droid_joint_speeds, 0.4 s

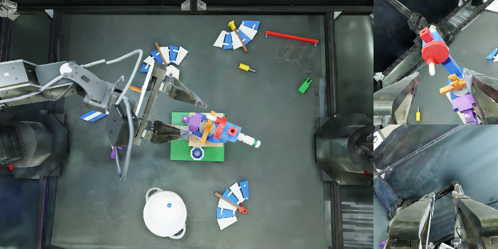R joints 49 -16 34 -122 47 61, -235 -86 388, -19 97 16, 45 -6 89, 20. L joints 22 -7 29 87 -37 -44, 51 -9 270, -28 -92 -28, -78 38 -49, 56. Camera 2 -4 694, 9 2 -100, 1 -100 -2

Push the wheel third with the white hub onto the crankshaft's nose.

[0.00, 0.00, 0.00, 0.00, 0.00, 0.00, 0.66, 0.32, 0.15, -0.18, 0.69, -0.36, -0.37, 0.07]
